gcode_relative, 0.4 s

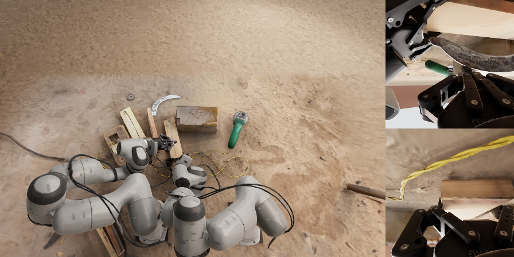R 345 144 11, 71 19 -68, -26 96 -1, 82. L 384 147 125, 38 -73 -57, 89 45 0, 0. Camera -136 10 1220, 49 2 -87, 1 -100 -2

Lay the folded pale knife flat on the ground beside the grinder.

T1 G91 G1 X0.0 Y0.0 Z0.0 A-0.1 B0.0 C0.1 S41.0
T2 G91 G1 X-8.4 Y16.4 Z30.3 A0.1 B0.2 C0.1 S40.3
